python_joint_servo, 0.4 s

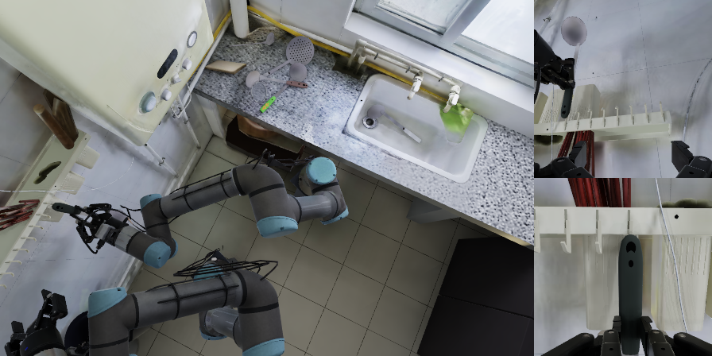R joints 153 -54 69 -188 -133 -175, 426 414 671, 94 34 -9, 34 -94 0, 23. L joints 144 -116 78 -95 -128 33, 223 561 893, 82 7 -57, -9 100 0, 88. Camera -74 72 1764, 15 -14 -98, -70 -72 0
right.servo_j([2.665, -0.947, 1.212, -3.289, -2.313, -3.062])
right.gripper.move(0.023)
left.servo_j([2.509, -2.025, 1.355, -1.652, -2.231, 0.582])
left.gripper.move(0.088)

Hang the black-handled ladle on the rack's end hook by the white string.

right.servo_j([2.652, -0.875, 1.177, -3.466, -2.304, -3.158])
right.gripper.move(0.000)
